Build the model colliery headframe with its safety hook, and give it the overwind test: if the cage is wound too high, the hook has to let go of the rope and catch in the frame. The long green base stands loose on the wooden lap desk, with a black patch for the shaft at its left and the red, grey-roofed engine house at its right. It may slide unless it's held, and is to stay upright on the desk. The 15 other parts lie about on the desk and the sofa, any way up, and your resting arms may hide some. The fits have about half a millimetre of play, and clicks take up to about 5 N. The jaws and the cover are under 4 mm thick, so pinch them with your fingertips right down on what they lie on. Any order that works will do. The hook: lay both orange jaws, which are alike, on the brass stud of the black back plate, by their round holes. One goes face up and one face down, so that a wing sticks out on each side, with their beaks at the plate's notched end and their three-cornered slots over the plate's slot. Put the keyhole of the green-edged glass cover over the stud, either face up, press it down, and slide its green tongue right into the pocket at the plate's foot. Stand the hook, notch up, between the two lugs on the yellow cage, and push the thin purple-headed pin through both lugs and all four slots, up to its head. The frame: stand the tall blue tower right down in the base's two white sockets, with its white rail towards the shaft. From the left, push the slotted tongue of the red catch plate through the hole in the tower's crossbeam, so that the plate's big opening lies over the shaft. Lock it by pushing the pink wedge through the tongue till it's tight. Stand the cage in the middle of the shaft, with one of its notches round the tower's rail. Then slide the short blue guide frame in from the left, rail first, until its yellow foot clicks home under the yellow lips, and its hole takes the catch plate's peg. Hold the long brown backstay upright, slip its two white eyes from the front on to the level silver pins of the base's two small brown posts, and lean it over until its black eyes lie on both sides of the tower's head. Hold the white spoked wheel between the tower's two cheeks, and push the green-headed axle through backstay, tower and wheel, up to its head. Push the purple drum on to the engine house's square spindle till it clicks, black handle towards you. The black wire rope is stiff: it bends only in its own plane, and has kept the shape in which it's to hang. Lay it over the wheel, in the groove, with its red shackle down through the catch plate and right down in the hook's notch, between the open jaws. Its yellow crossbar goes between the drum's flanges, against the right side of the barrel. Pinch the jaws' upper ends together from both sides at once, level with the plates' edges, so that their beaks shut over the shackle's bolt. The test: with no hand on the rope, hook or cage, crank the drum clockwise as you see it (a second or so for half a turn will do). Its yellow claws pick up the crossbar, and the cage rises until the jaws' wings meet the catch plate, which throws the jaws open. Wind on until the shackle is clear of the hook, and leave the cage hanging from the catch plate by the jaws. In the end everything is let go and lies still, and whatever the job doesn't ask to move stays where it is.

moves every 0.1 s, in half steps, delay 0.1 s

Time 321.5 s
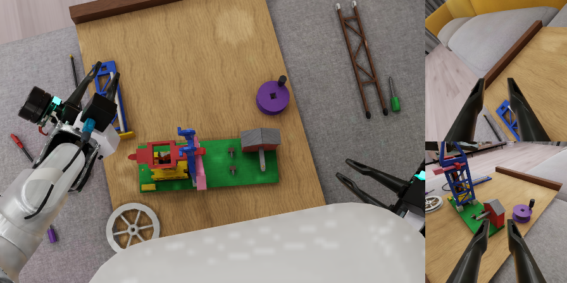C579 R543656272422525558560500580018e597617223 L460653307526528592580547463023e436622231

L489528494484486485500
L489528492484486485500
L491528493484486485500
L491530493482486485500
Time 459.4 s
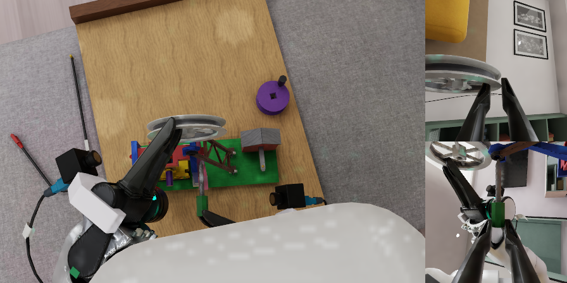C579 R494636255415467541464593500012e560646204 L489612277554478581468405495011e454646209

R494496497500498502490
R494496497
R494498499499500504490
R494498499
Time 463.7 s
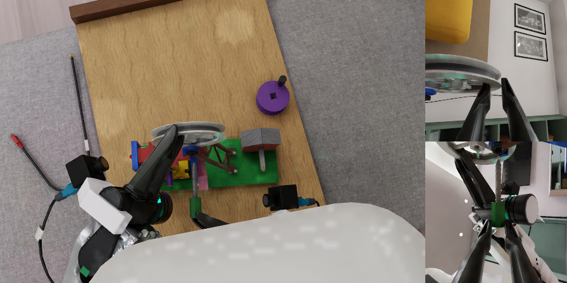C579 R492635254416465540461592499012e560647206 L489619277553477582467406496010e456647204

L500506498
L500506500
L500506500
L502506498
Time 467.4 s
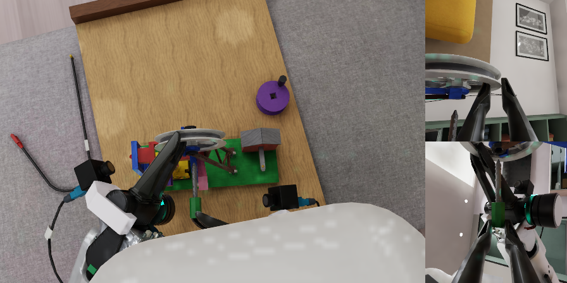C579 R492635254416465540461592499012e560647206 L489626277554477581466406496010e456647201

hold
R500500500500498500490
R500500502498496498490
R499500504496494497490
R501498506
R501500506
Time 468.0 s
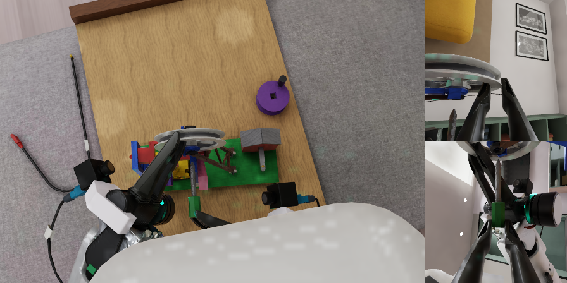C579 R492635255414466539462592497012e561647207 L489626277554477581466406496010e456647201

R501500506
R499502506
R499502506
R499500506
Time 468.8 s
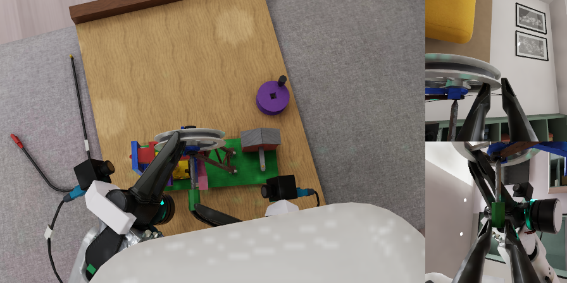C579 R492635257414466538462592497012e560647209 L489626277554477581466406496010e456647201

R499500506
R499502504
R499502504
R499500506
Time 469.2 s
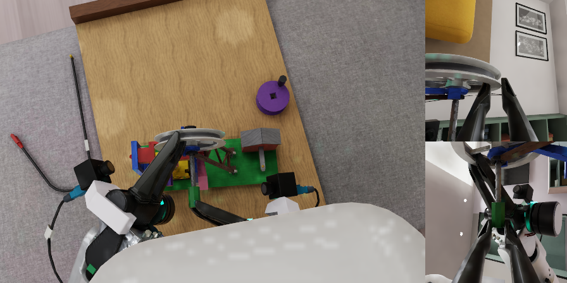C579 R492635258414466538462592497012e560647210 L489626277554477581466406496010e456647201

R499500506
R499500506
R501500506
R501500506
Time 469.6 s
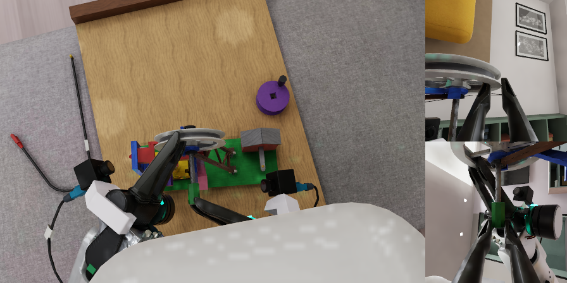C579 R491634259414466538462592497012e560648210 L489626277554477581466406496010e456647201

R499502506
R499502506
R499500506
R499500506
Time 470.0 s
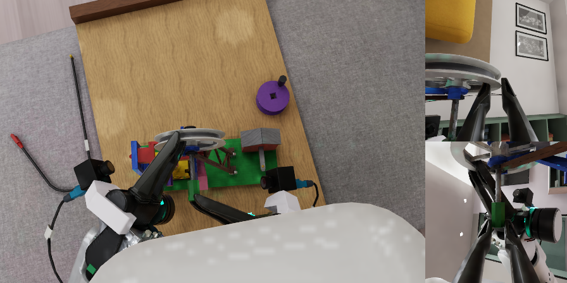C579 R491635259414466538462592497012e559648211 L489626277554477581466406496010e456647201

R501500506
R501500506
R499502506
R499502506
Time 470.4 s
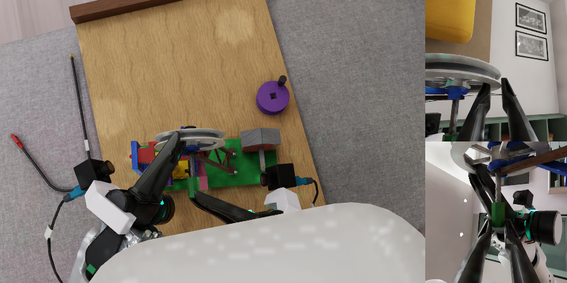C579 R491635260414466538462592497012e559648212 L489626277554477581466406496010e456647201

R501500506
R501500506
R501500508
R501500508
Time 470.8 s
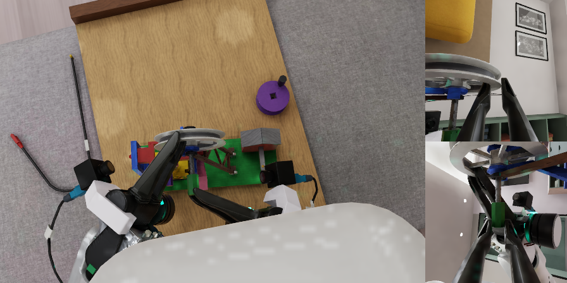C579 R491635261414466538462592497012e559648213 L489626277554477581466406496010e456647201

R499500506
R499500506
R501500506
R501500506
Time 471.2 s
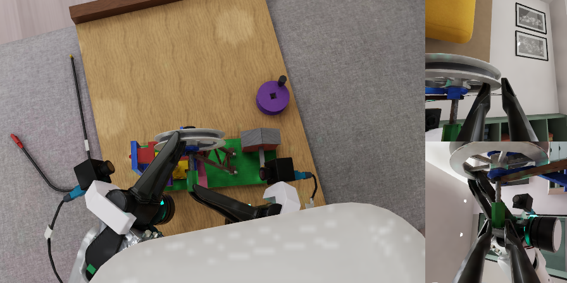C579 R491635262414466538462592497012e559648213 L489626277554477581466406496010e456647201

R501500506
R501500506
R501500508
R499500508e506500513
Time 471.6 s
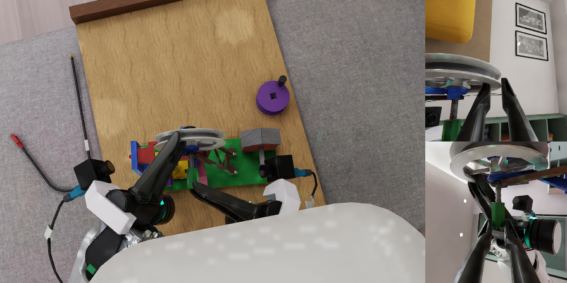C579 R491635263414466538462592497012e559648214 L489626277554477581466406496010e456647201

R499500508
R501500504
hold
hold
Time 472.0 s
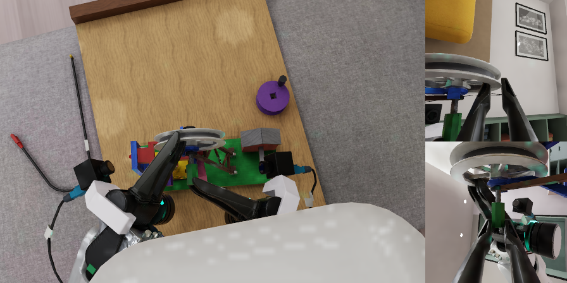C579 R491635264414466538462592497012e559648216 L489626277554477581466406496010e456647201

hold
hold
R500500502500500500514 L502500500500500500514
R500500502500500500507 L500500500500500500509
R500500500500500500504 L500500500500500500506
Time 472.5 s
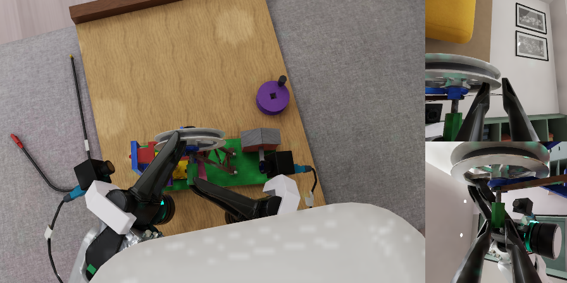C579 R491635264414466538462592497017e559648216 L489626277554477581466406496015e456647201

hold
hold
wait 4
R501500496 L499502496
R501500494 L495502491
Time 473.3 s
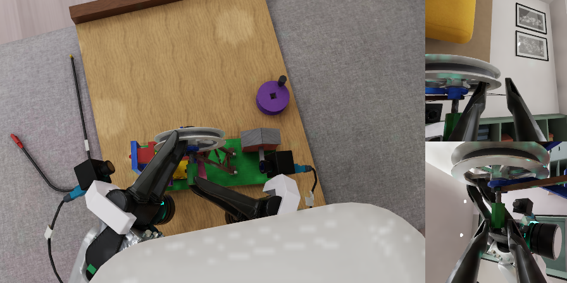C579 R491635264414466538462592497019e559648216 L489626277554477581466406496019e456647200

R499500492 L494502489
R499500494 L493502491
R501500494 L493502491
R501500496 L493502491
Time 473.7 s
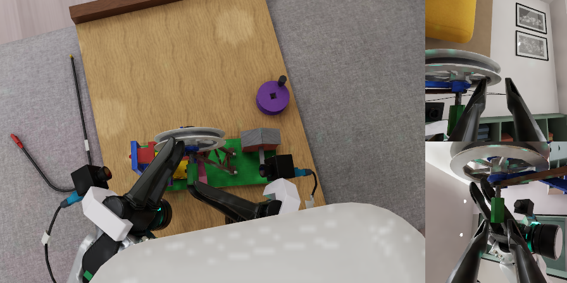C579 R491635263414466538462592497019e559648215 L488626275554477581466406496019e455647198

R501500496 L493502491
R501500496 L495502493
R501500496 L495502493
L495502493
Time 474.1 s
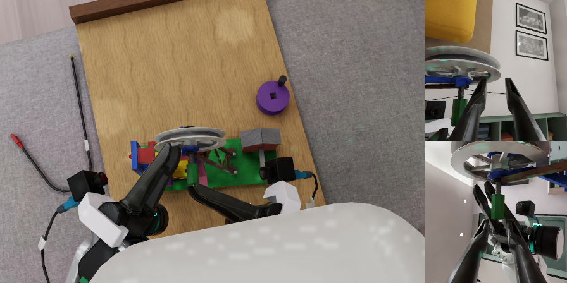C579 R491635262414466538462592497019e560648214 L487627273554477581466406496019e454646197

R501500496 L497502495
L497500495
L497500495
R500500498 L497500495
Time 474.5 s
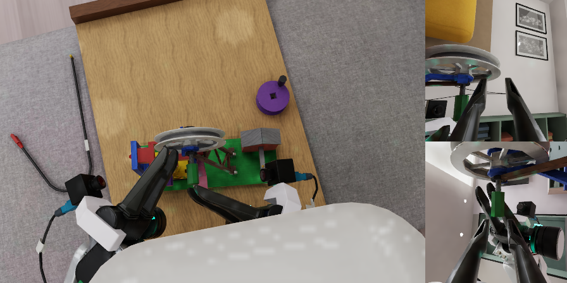C579 R491635262414466538462592497019e560648214 L486627272554477581466406496019e453646195

L497500495
R501500496 L497500495
L497502495
L499502496
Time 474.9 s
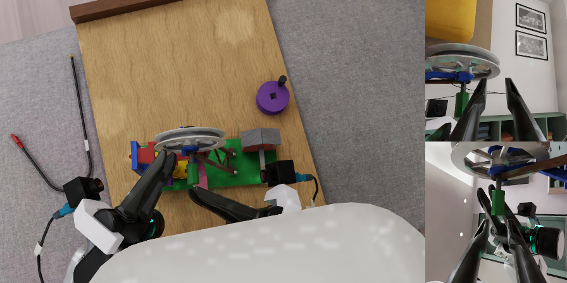C579 R491635261414466538462592497019e560648214 L486627272554477581466406496019e453646194

R501500496
R499500494
R499500496
hold
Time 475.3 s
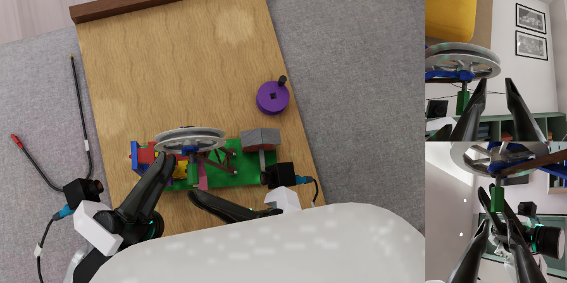C579 R491635261414466538462592497019e560648213 L486628271554477581466406496019e453646194

hold
R500500500500500500481
R500500502500500500481
R500500502500500500493
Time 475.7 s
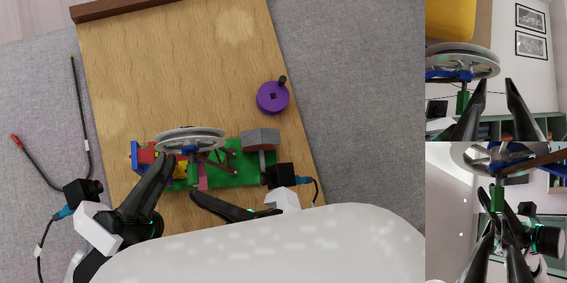C579 R491635261414466538462592497003e560648213 L486628271554477581466406496019e453646194

hold
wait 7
R499500504
R499500504
R499500504
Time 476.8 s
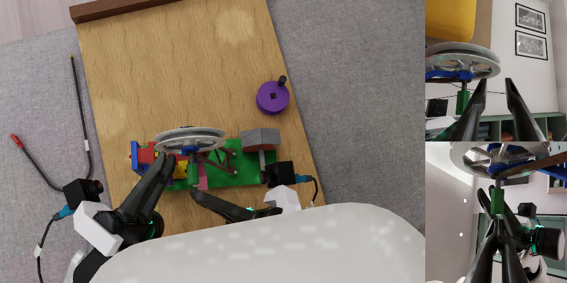C579 R491635261414466538462592497000e560648214 L486628271554477581466406496019e453646194

R499500504
R501498506
R501500506
R499500504
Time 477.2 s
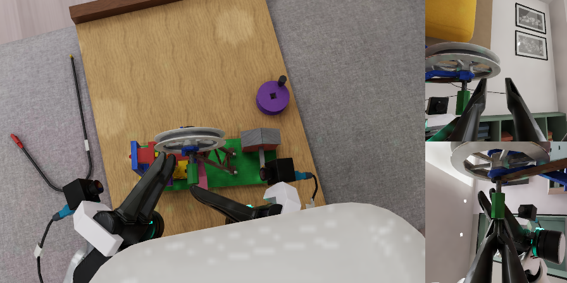C579 R491635262414466538462592497000e560648214 L486628271554477581466406496019e453646194

R499500504
R499500504
R501500504
R501498504
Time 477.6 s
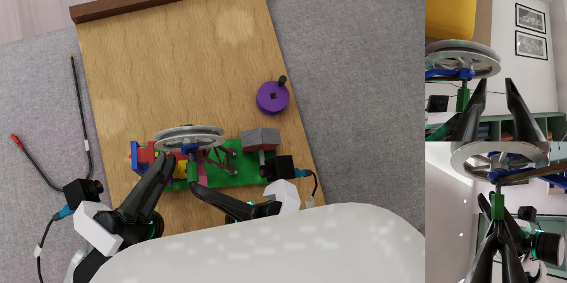C579 R491635263414466538462592497000e559648215 L486628271554477581466406496019e453646194

R499500506
R499500506
hold
R501500504
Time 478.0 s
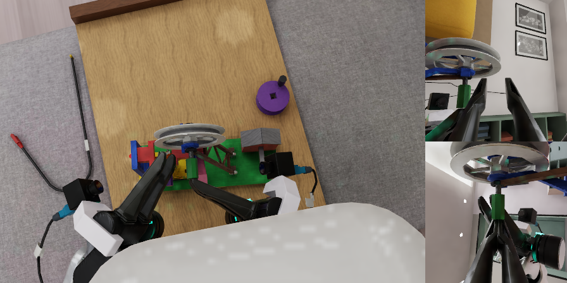C579 R491634264414466538462592497000e559648216 L486628271554477581466406496019e453646194

R501500504
R499500504
R499500504
R499500504
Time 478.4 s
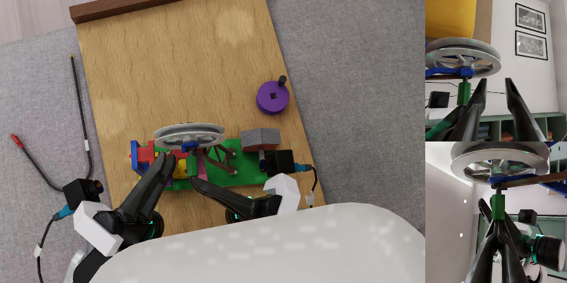C579 R491634265414466538462592497000e559648216 L486628271554477581466406496019e453646194

R499500506
R499500506
R499500504
R499500504
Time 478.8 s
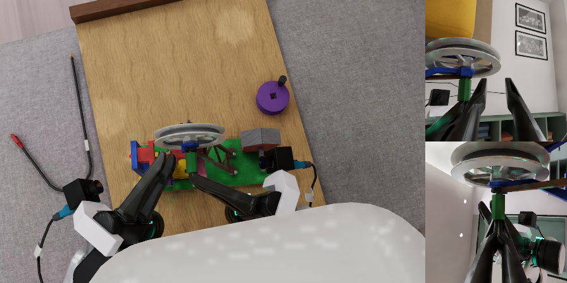C579 R491634266414466538462592497000e559648217 L486628271554477581466406496019e453646194

R501500504
hold
hold
hold
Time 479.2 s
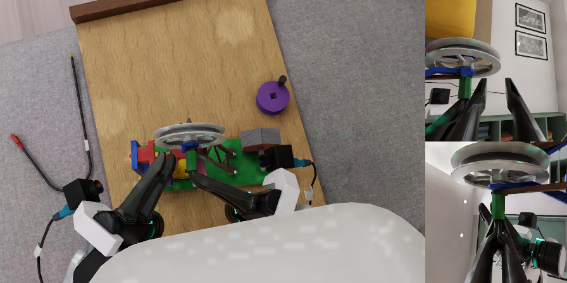C579 R491634266414466538462592497000e559648217 L486628271554477581466406496019e453646194

hold
R500500498
R501500496
R501500494
R499500494
R499500494
R499500494
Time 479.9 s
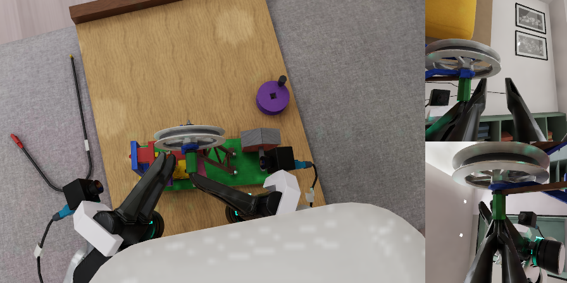C579 R491634266414466538462592497000e559648217 L486628271554477581466406496019e453646194

R499500492
R501500492
R501500494
R499500494
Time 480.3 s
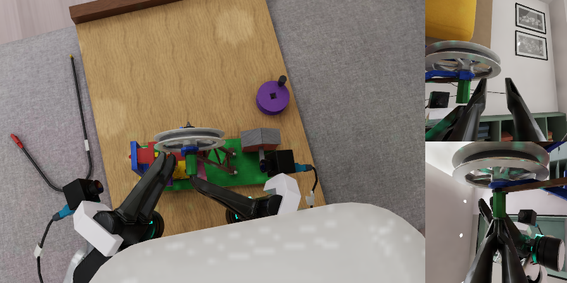C579 R491635265414466538462592497000e559648216 L486628271554477581466406496019e453646194

R499498494
R501498496
R501500496
hold
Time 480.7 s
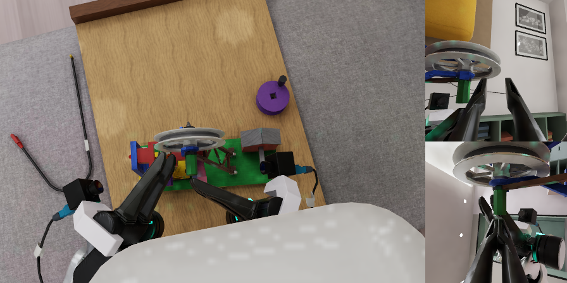C579 R491634264414466538462592497000e559648216 L486628271554477581466406496019e453646194

hold
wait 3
R502498488
R503498478
R520480503
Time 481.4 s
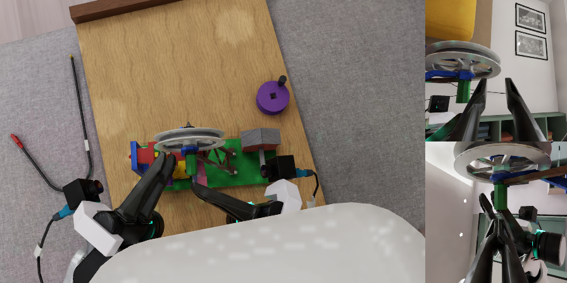C579 R491634262414466538462592497000e560648215 L486628271554477581466406496019e453646194

R535460534
R544446555
R547442562
R549438566
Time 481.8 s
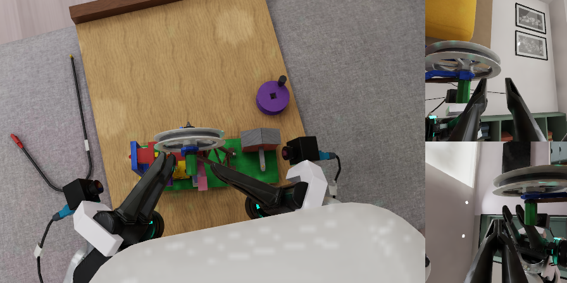C579 R499626269414466538462592496000e564647219 L486628271554477581466406496019e453646194

R549438566
R549438564
R549438566
R549438566502502500524e488486555
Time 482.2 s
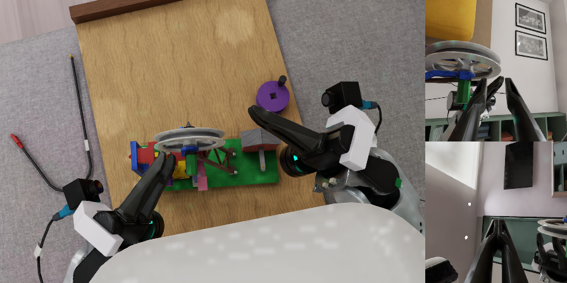C579 R509614283414466538462592496000e567644230 L486628271554477581466406496019e453646194

R549438566502502500524e480484556
R529462539502500502517
R508486511
hold
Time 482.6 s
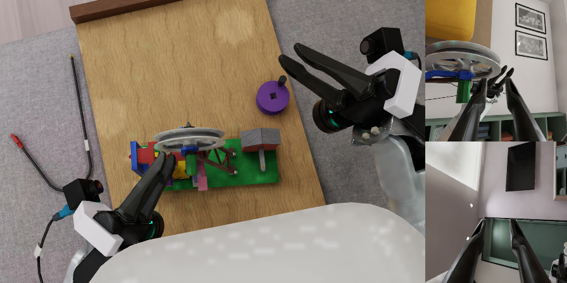C579 R516605293414466538462592497023e566642239 L486628271554477581466406496019e453646194

hold
hold
R498502502500500498500e500500502
R487512504499500492500e501498504
R474530508499502480500e503496509
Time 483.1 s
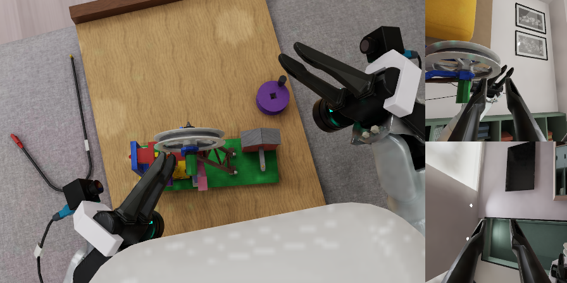C579 R516605293414467538463593497023e566641240 L486628271554477581466406496019e453646194

R464546511501502470500e502492512
R458562512500502462500e504490515
R457576514503504454500e505488519
R461588514508504447500e507484521
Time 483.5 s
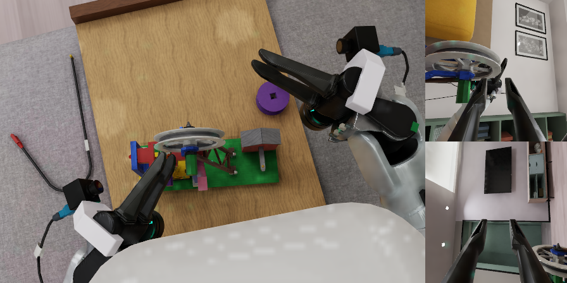C579 R508616296409489540487599498023e566640242 L486628271554477581466406496019e453646194

R468598513511504439500e507482521
R480604513516504434500e507482521
R496608514521504430500e509480522
R512608516525502429500e509480520
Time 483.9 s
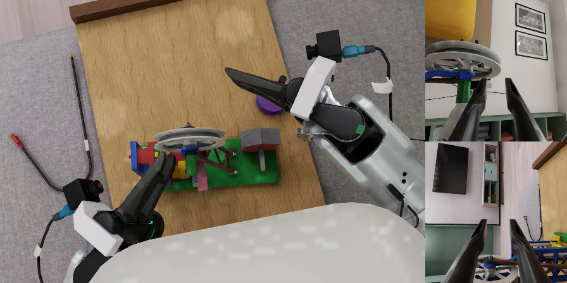C579 R503637298414526544532594508023e568636246 L486628271554477581466406496019e453646194

R528602516529500428500e509478520
R542594518531498430500e511478518
R554584520532496432500e512478516
R560570521534494434500e510480514
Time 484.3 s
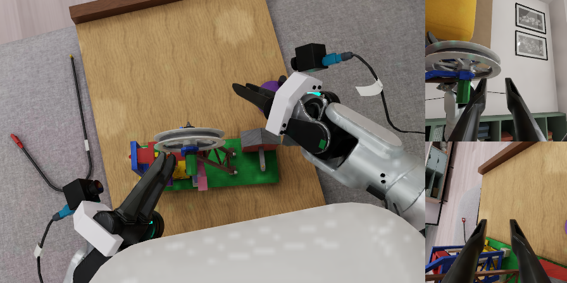C579 R509659302436556553574562525023e570632250 L486628271554477581466406496019e453646194

R563556522531492440500e510482512
R562544519528490446500e509484509
R556534517525490453500e509486507
R546524515520492463500e507488505
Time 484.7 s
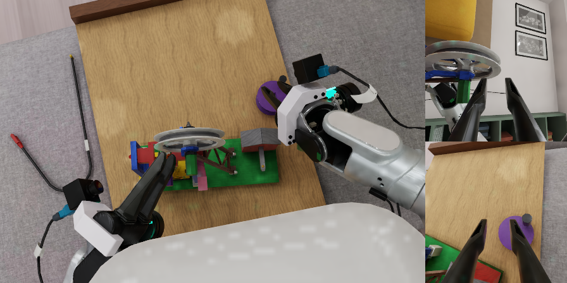C579 R522670306458565563590519540023e572628252 L486628271554477581466406496019e453646194

R535516511514494474500e505490505
R521508507508496485500e504494503
R510502503505498493500e502498500
hold
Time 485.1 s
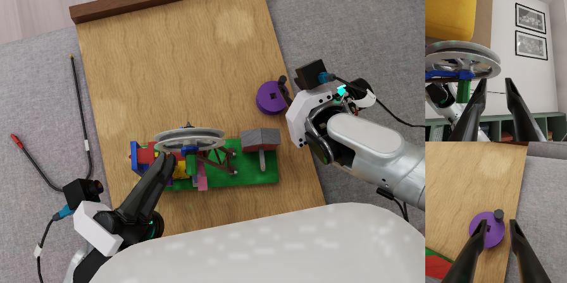C579 R528673308467566568590500544023e573627253 L486628271554477581466406496019e453646194

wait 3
R498502500
R498504502
R498504502
hold
